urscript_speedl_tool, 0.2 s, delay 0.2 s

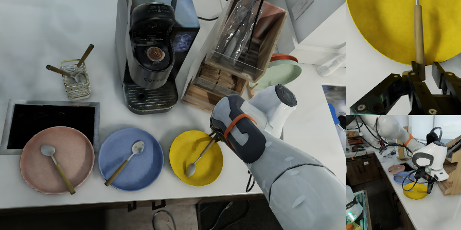R 365 813 287, -13 99 -1, -74 -9 67, 27. Camera 864, 23 89 39, 97 -25 0

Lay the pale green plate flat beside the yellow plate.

speedl(in_tool([0.006, 0.001, -0.087, 0.00, 0.00, 0.00]), a=5)
rq_move(177)
